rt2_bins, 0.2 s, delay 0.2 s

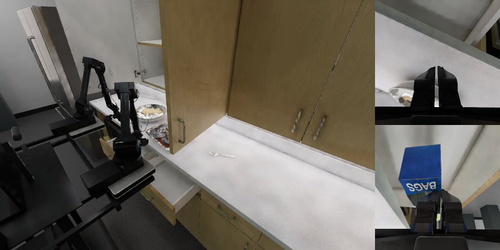R 183 100 -5, -12 45 -88, -98 -22 3, 4. L 285 307 59, 40 -16 -90, -30 91 -29, 3. Camera -228 -897 780, 61 59 -52, 70 -72 0

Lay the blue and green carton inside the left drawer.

0 128 128 112 127 129 128 255 128 128 128 128 128 128 243
